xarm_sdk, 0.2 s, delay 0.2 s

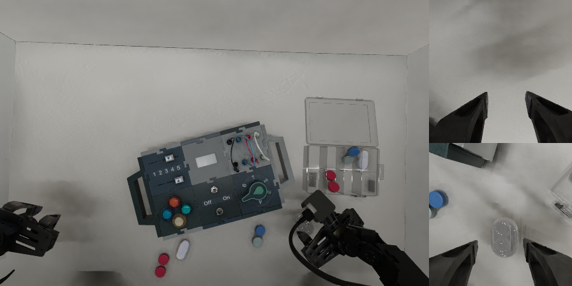R 222 -247 52, -10 14 -98, 58 -80 -18, 55. L 273 372 123, 1 1 -100, 40 92 1, 39. Camera 420 9 631, 3 -2 -100, 1 -100 2
right.set_servo_cartesian([222.5, -247.2, 52.0, -169.8, -0.1, 35.9])
right.set_gripper_position(681)
left.set_servo_cartesian([272.9, 372.0, 123.0, 179.2, 0.1, 156.3])
left.set_gripper_position(487)

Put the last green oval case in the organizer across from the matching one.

right.set_servo_cartesian([222.5, -247.3, 52.0, -169.8, 0.0, 35.8])
right.set_gripper_position(677)
left.set_servo_cartesian([278.7, 378.2, 114.8, 179.5, 0.0, 163.7])
left.set_gripper_position(492)
